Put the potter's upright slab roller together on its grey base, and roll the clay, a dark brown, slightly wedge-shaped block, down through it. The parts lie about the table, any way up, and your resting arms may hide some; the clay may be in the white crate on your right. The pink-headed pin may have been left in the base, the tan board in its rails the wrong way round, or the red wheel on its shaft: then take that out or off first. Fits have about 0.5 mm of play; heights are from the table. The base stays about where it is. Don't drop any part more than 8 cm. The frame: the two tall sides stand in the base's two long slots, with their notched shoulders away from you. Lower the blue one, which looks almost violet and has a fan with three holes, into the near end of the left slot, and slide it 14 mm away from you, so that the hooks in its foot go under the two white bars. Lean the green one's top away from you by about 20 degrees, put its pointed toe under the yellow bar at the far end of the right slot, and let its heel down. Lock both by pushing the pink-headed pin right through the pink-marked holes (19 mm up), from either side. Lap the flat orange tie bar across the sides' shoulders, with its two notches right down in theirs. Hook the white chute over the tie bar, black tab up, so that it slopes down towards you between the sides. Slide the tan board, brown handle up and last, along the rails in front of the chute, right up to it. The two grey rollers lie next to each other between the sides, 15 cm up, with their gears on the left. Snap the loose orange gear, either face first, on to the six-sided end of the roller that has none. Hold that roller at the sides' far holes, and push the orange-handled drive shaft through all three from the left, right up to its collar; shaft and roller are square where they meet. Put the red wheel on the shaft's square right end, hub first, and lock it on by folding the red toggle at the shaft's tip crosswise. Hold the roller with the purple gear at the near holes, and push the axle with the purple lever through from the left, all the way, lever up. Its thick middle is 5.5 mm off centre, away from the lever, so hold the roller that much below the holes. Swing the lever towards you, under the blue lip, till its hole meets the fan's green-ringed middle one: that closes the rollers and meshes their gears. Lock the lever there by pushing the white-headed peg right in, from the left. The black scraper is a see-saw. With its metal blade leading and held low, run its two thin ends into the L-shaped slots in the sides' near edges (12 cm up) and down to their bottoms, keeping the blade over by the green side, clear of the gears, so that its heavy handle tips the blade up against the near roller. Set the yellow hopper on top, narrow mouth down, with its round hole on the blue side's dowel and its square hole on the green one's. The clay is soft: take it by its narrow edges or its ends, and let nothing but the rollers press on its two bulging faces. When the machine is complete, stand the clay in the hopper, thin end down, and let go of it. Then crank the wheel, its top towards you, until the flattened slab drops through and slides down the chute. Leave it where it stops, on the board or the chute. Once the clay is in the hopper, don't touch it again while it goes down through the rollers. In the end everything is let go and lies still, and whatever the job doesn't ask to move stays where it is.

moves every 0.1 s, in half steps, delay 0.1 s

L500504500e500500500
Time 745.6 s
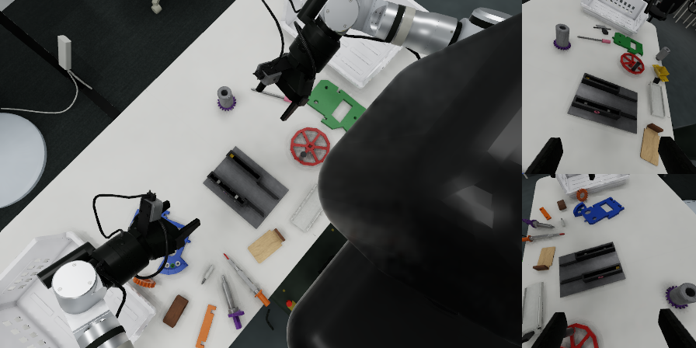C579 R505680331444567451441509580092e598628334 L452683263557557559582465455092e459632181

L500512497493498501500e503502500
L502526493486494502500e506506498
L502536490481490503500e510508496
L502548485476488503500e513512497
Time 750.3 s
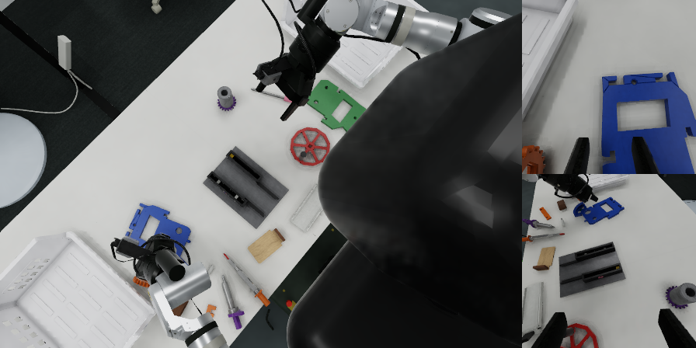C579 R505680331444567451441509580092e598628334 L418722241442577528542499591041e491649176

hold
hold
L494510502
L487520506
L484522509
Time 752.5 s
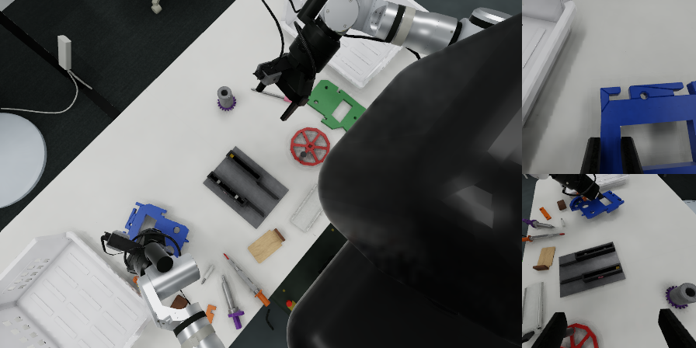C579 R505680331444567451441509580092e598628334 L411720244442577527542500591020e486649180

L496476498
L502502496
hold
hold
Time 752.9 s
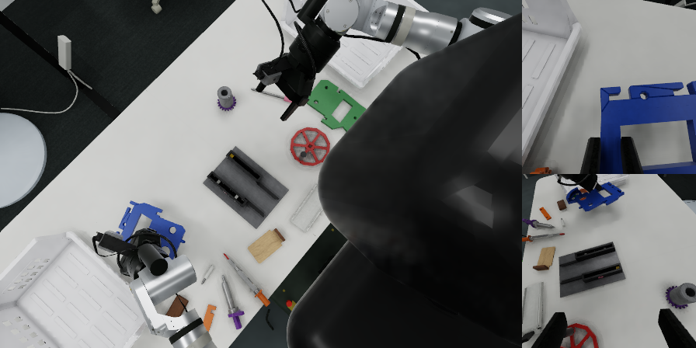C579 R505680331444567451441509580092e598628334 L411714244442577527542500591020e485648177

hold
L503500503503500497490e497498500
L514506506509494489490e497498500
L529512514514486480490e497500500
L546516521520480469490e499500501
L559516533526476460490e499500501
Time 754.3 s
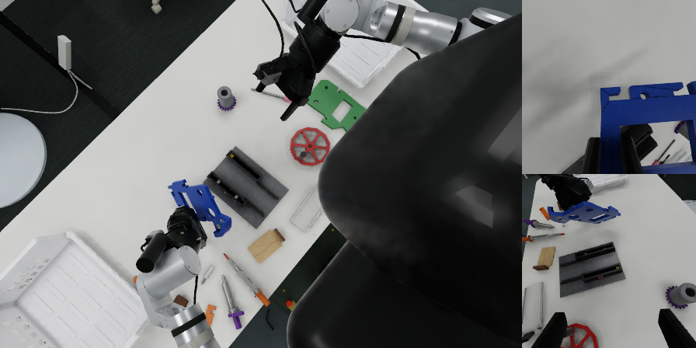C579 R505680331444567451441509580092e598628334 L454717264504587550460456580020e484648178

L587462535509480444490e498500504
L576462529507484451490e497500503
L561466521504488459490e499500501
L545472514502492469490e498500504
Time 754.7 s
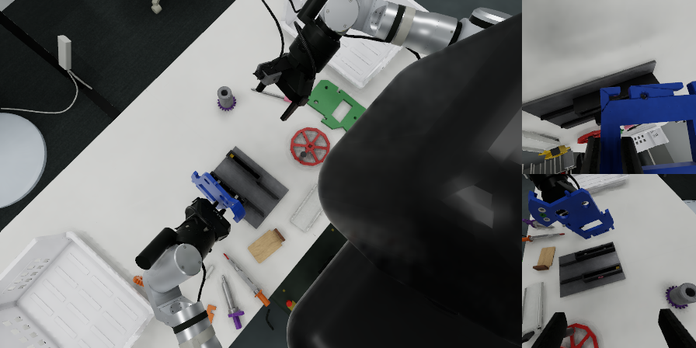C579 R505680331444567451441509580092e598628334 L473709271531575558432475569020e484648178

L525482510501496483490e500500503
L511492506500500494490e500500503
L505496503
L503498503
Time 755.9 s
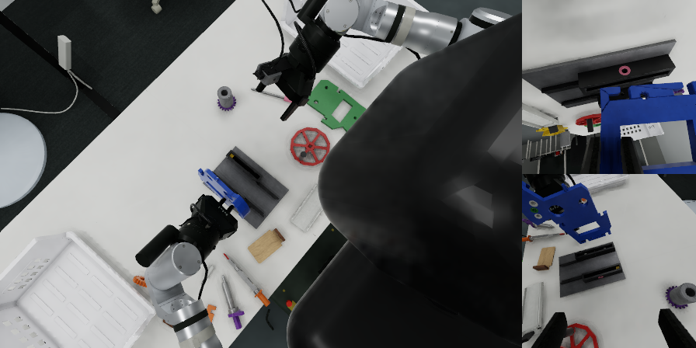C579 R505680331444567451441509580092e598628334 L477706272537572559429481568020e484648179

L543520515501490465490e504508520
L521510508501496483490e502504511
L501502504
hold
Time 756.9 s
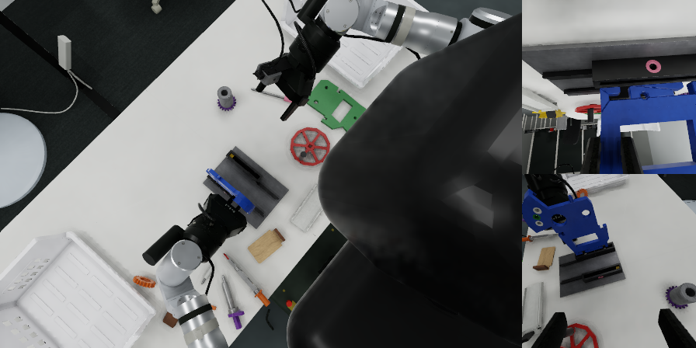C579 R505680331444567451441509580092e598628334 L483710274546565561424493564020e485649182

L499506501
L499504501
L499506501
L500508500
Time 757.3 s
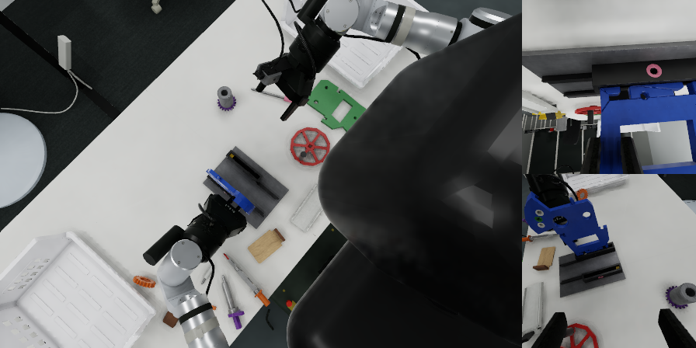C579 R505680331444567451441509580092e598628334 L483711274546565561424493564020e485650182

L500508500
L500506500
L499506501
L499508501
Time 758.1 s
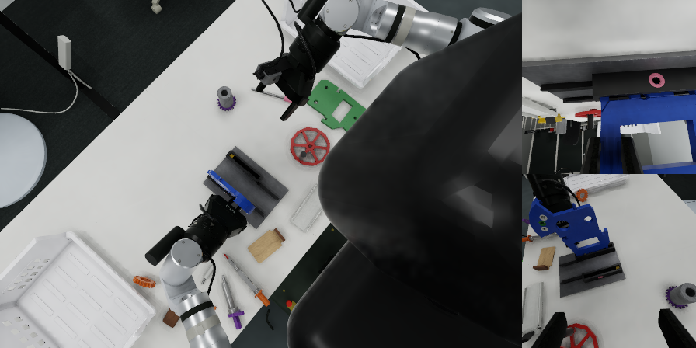C579 R505680331444567451441509580092e598628334 L483714274546564561424493564020e485650183

L500506500
L500508500
L499508501
L499506501
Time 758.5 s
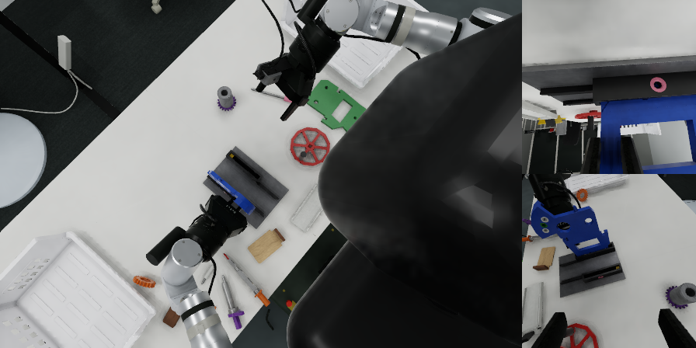C579 R505680331444567451441509580092e598628334 L483716274546564561424493564020e485650184

L499504501
L500506500
L500508500
L500510500
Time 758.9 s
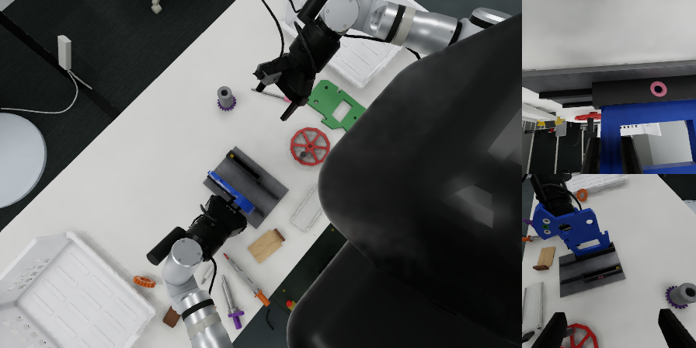C579 R505680331444567451441509580092e598628334 L483717274546564561424493564020e485650185

L500506500
hold
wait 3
L497500503
L494500505
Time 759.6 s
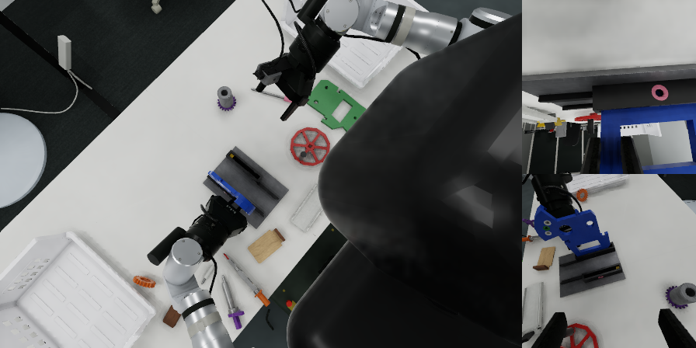C579 R505680331444567451441509580092e598628334 L483718274546564562424493564020e485650185

L493500504
L494500502
L494500502
L493500504
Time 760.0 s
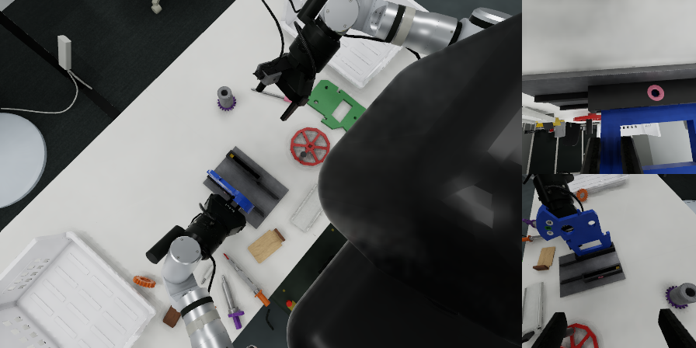C579 R505680331444567451441509580092e598628334 L482717275546564561424493564020e485650186

L491500505
L493500504
L493500504
L493500504
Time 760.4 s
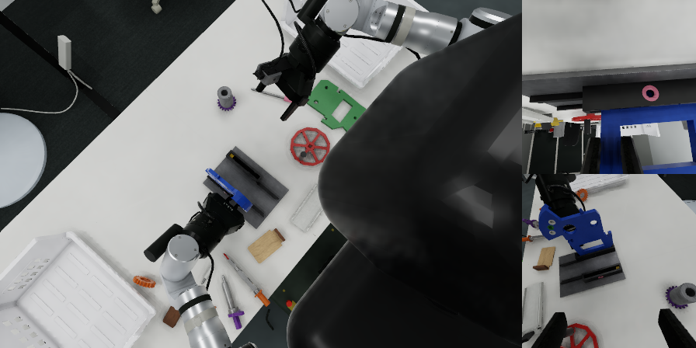C579 R505680331444567451441509580092e598628334 L481718276546564561424493564020e484650187

L491500505
L493500504
L494500502
L494500502
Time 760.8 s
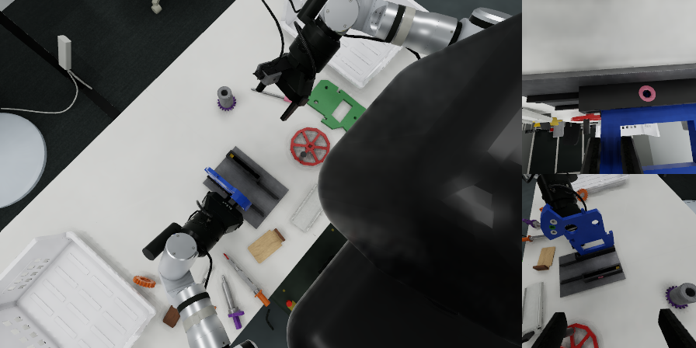C579 R505680331444567451441509580092e598628334 L480718277546564561424493565020e483650188

L496500501
L496500501
L496500501
L496500501
L496500501
L496500501
L496500501500498500514
L496500501500498500509
L496500501500498500506
hold
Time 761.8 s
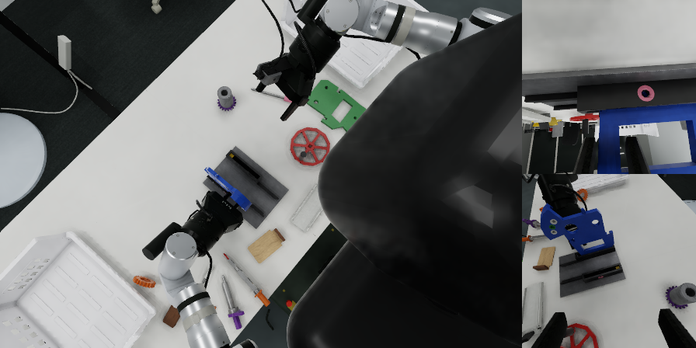C579 R505680331444567451441509580092e598628334 L480717277546564562424493564029e483650188

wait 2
L489488488
L480476475
L475470466
L477470465
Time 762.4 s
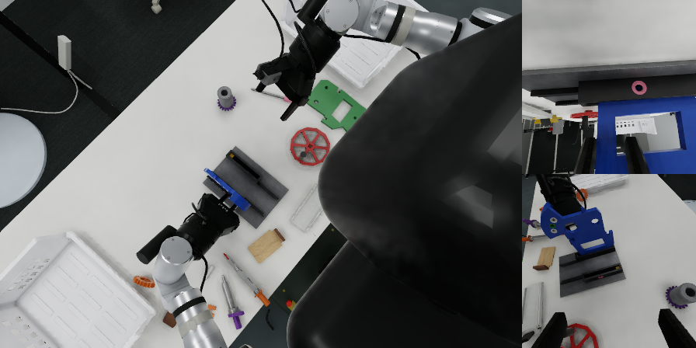C579 R505680331444567451441509580092e598628334 L477713274546564562423493564029e482649185

L489484478
L496496490
hold
hold
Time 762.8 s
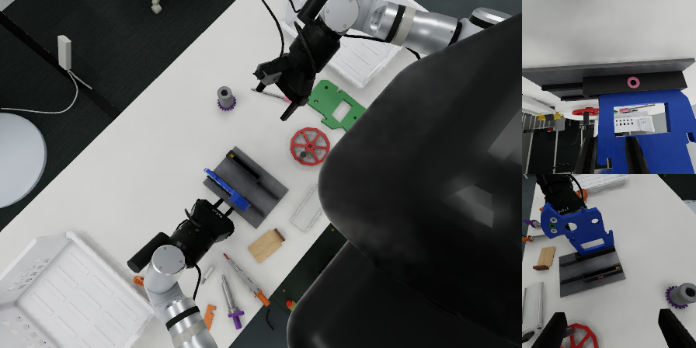C579 R505680331444567451441509580092e598628334 L475711271545564562423493564029e481648182

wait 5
R504508502503500497500e501498501
R517530501509498489500e504492504
R535556503517496480500e508484509
R556578509526494475500e512476513
R577590517532492469500e517470517
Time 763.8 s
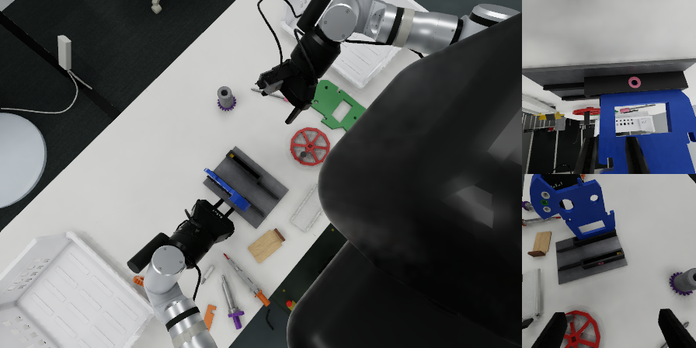C579 R510688332452576457440508580092e599626336 L475711271546564562423493564029e481648182

R599596521536490465500e519464518
R613594528540486467500e522460518
R629584530539482468500e523456517
R636570529533482471500e525454516
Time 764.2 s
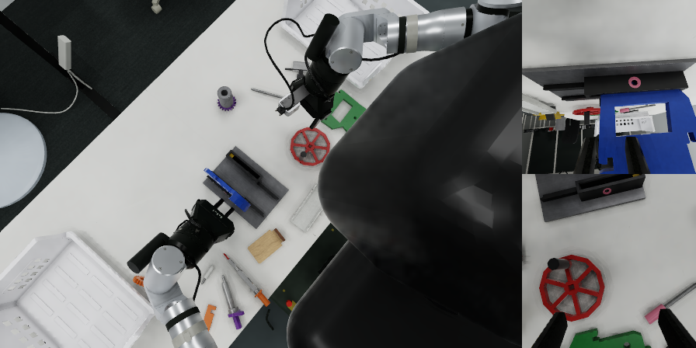C579 R531708336474594477435501576092e603619339 L475711271546564562423493564029e481648182

R637556528530480473500e523454514
R633542523525480477500e523454511
R619528517519482483500e521458508
R601516512515484487500e518464505
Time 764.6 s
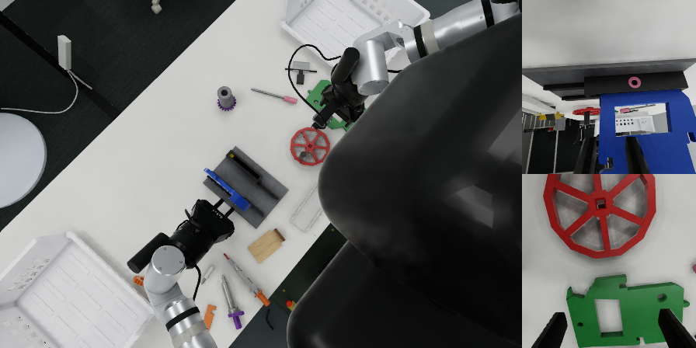C579 R561720342495600496425499566092e608610341 L475711271546564562423493564029e481648182

R578508506509488489500e512472505
R547502501505494493500e507482502
R515500502e501492501
hold
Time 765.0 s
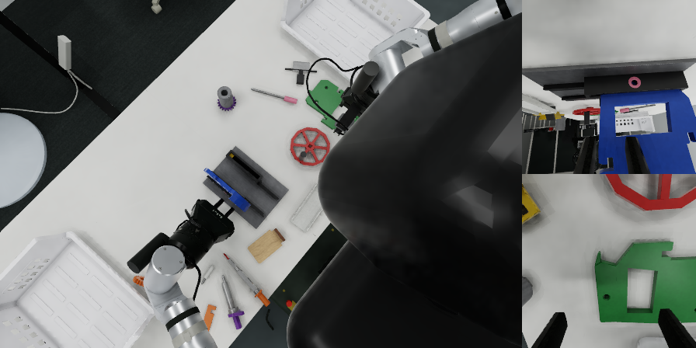C579 R572722342500600500421500562092e610606342 L475711271546564562423493564029e481648182

hold
hold
hold
R499512501500500500469
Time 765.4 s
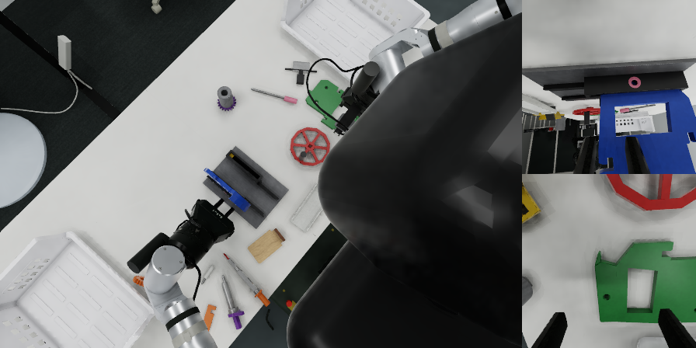C579 R571721342500600500421500562092e610606342 L475711271546564562423493564029e481648182

R499524501499500501469
R499530499499500501482
R500522497
R500522497
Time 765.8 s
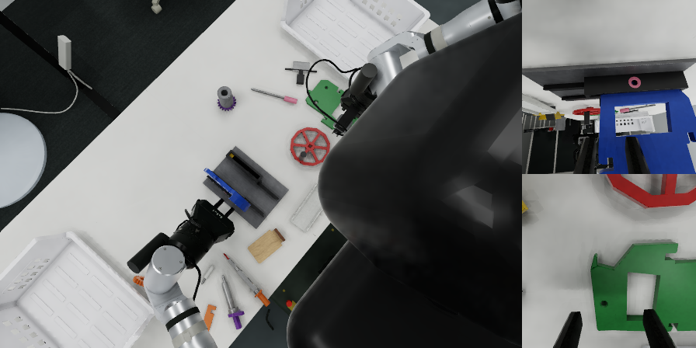C579 R571725343499600500421499562061e609609341 L475711271546564562423493564029e481648182

R501526499
R503530497
R502522496
R502522496
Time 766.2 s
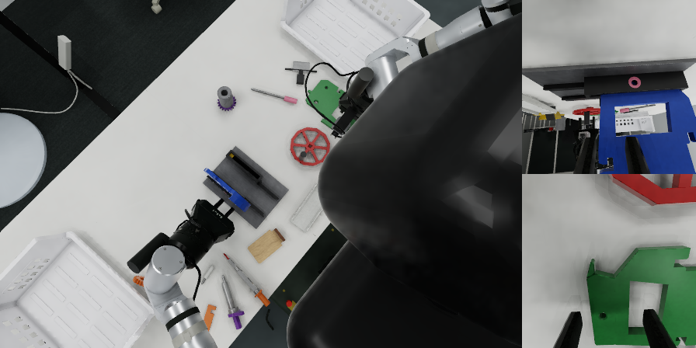C579 R571730343499600500421499562061e607613340 L475711271546564562423493564029e481648182

R503526497
R503518497500500500460
R502508496500500500460
R503502497500500500460
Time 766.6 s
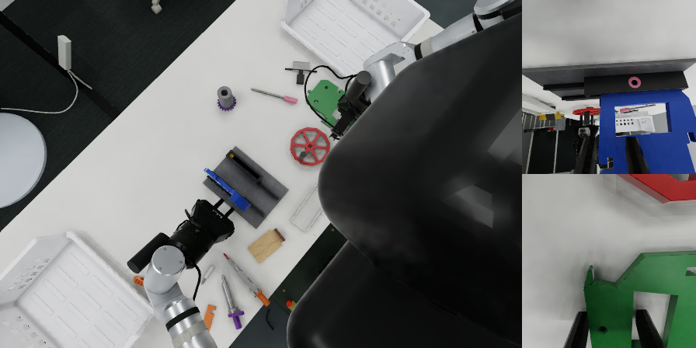C579 R571734343499600500421499562044e607615339 L475711271546564562423493564029e481648182

R503502497499500499460
R503502497499500499460
R501502499500500500460
R503480497
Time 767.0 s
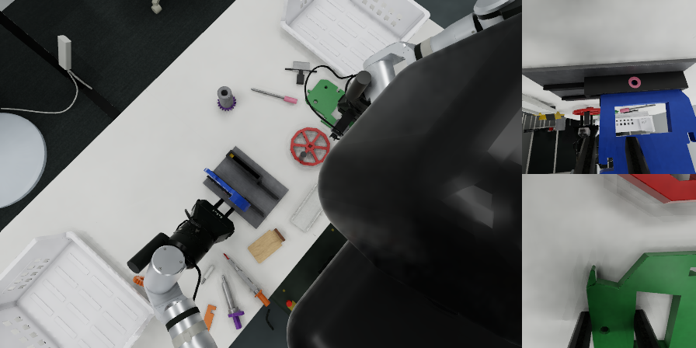C579 R571734343499600500421499561042e607614340 L475711271546564562423493564029e481648182

R503458497
R503420503
R501394504
R501430507
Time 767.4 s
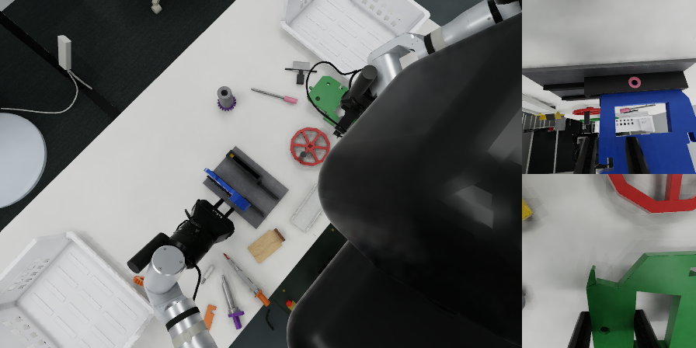C579 R571722341499600499421500562042e609608341 L475711271546564562423493564029e481648182

R501476507
hold
hold
hold
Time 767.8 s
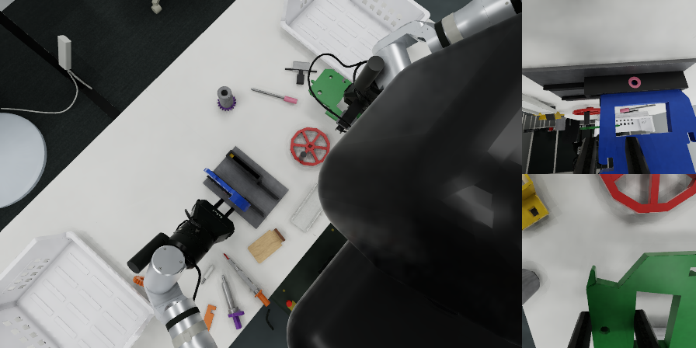C579 R571717342499600500421499561042e611601343 L475711271546564562423493564029e481648182

hold
L500494503499502499500e491498505
L498474510494504490500e469490514
L492448518487508482500e442476525
L481426517479512479500e421462535
L474412510470512481500e411448539
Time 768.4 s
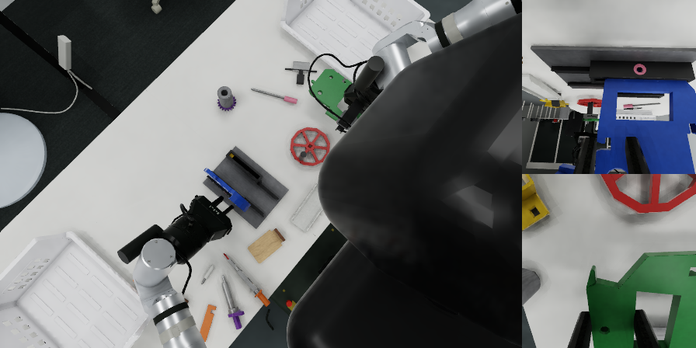C579 R571717342499600500421499561042e611601343 L475704272555563555425507566029e473644185

L466404504464510484500e411436539
L462404494462508488500e418430538
L461412489466504492500e433432530
L468428488472502496500e450444523
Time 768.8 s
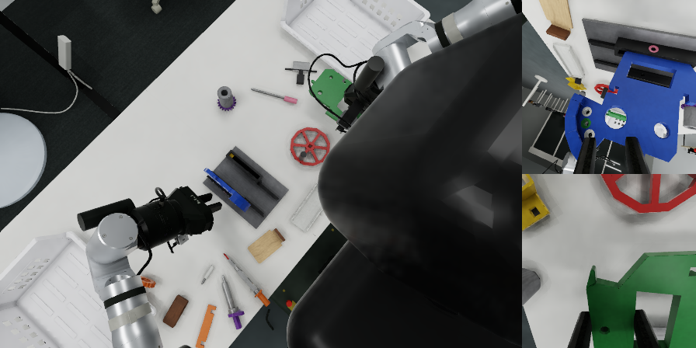C579 R571717342499600500421499561042e611601343 L469685271566567534432535564029e457633192

L478456490482500500500e469462514
L489482499494500502500e487484506
L497496500
hold
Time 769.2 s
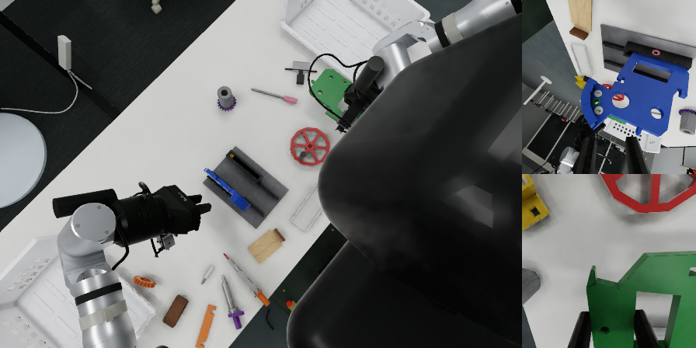C579 R571717342499600500421499561042e611601343 L466677270567569527432543560029e452626195

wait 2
L509500516499500499500e500502516
L528498555495498497500e503504548
L558494604490496498500e506504588
L587486640490496501500e516498620
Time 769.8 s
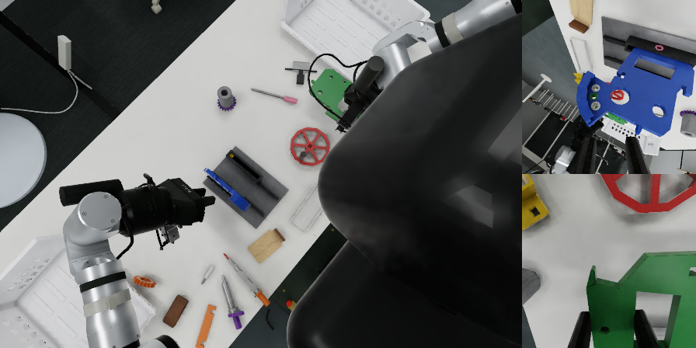C579 R571717342499600500421499561042e611601343 L469677277567569525431546556029e452626202

L609480650488498505500e526488638
L618474642487500509500e534474641
L615472623489502512500e540464630
L595476592494502514500e539466601
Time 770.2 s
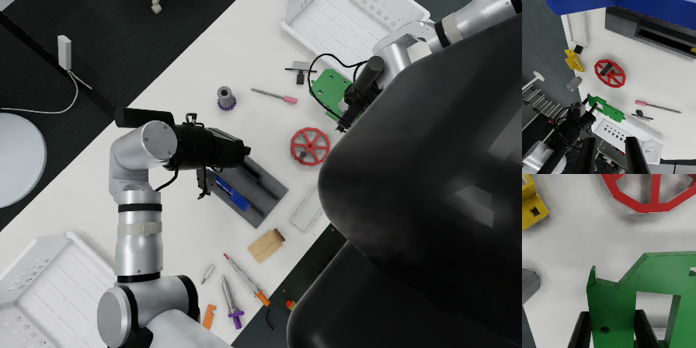C579 R571717342499600500421499561042e611601343 L491674305564574520428549548029e457624226

L562484555497502511500e528476561
L526492523e513488526
L502500506
hold
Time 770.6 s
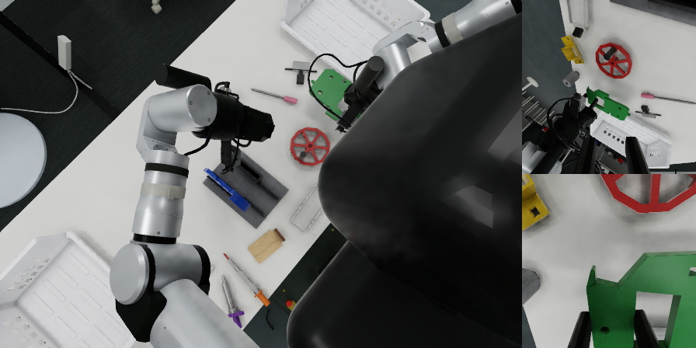C579 R571717342499600500421499561042e611601343 L501671314560578518425546548029e462619238

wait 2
R500500503e499502501
R501502504501496499490e500502500
R504506507506492498490e499506499
R504508507509488498490e500508497
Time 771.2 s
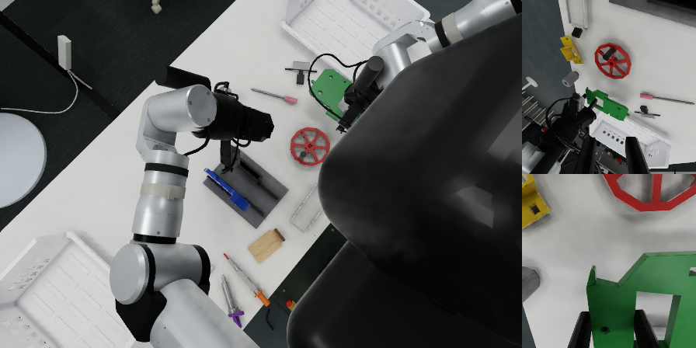C579 R571717343500600501420499560042e611601343 L501672315560578518425546548029e462619238

R505510506510486499490e500510497
R504512507510484499490e500512497
R502514509513480499490e502514496
R499514511516478500490e500516494
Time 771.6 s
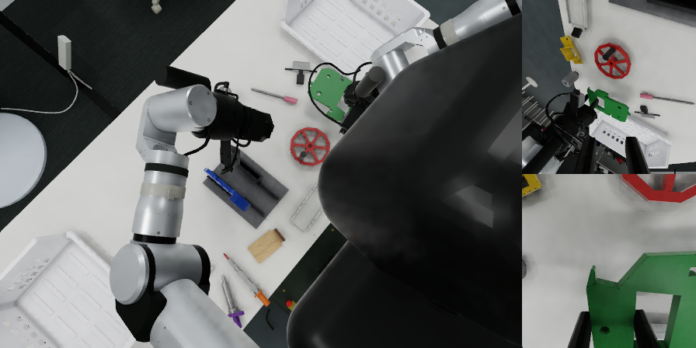C579 R572718346500599510414495550042e611603342 L501672315560578518425546548029e462619238

R498512510517476498490e500518494
R491510511518474500490e502518493
R485510510520472504490e502520493
R481508509521472505490e503520492
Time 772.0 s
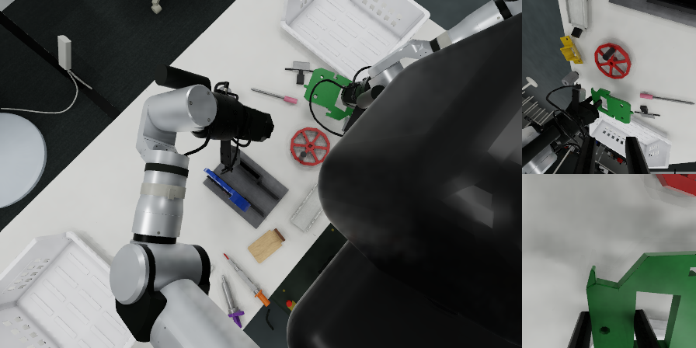C579 R570720350496597524406488532042e611607341 L501672315560578518425546548029e462619238

R476504506521472505490e502520490
R467500502522472507490e502522490
R462496499522470510490e502522490
R456492493521470511490e503520489
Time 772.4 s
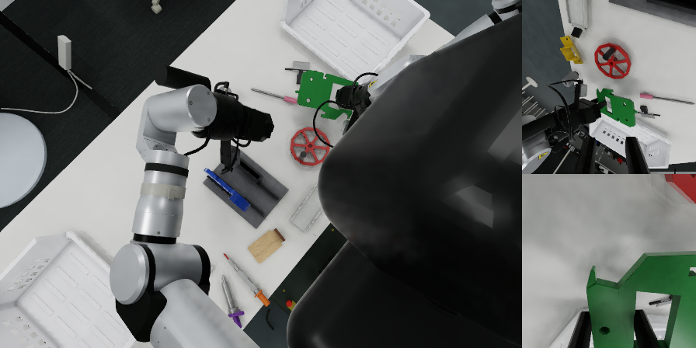C579 R564720353484591539403479509042e612611339 L501672315560578518425546548029e462619238

R454488490522472513490e503522489
R451484484522472515490e502522487
R449480479520472517490e502522487
R448476474520474517490e502520487
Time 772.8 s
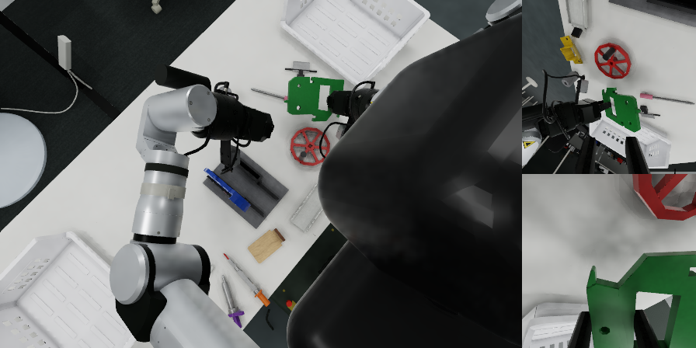C579 R554716351466580549406470483042e612615337 L501672315560578518425546548029e462619238

R447474470519476518490e502522487
R448472466517478519490e502520487
R451468466517478519490e502518487
R455468462514480519490e502516490
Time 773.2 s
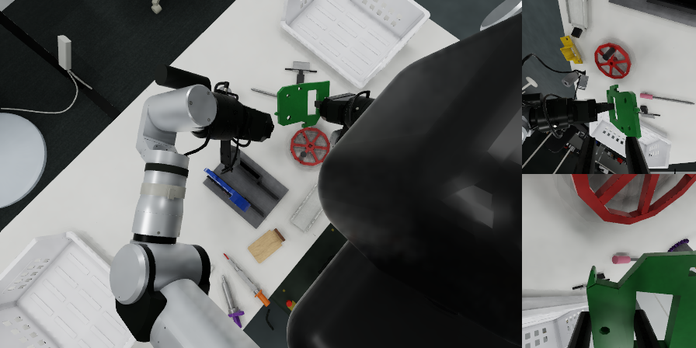C579 R542709346446566552416462462042e613618335 L501672315560578518425546548029e462619238

R461468462512482519490e502514490
R464470462509484516490e502512490
R469472468509486513490e502512490
R473474470509488513490e501510492
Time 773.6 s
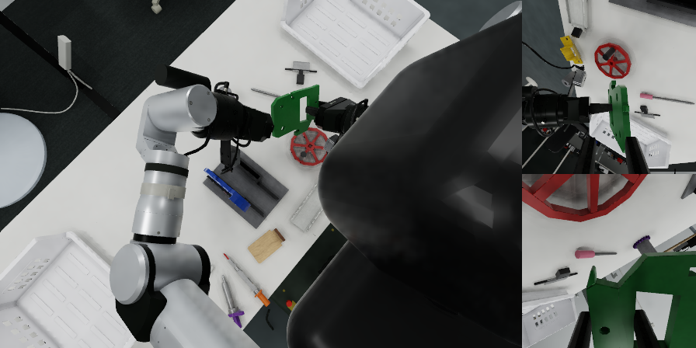C579 R534702340432554550427455448042e613621333 L501672315560578518425546548029e462619238

R480478475506492510490e500508494
R487486479504494507490e500506494
R492492488501496504490e502504496
R498500494e501502499
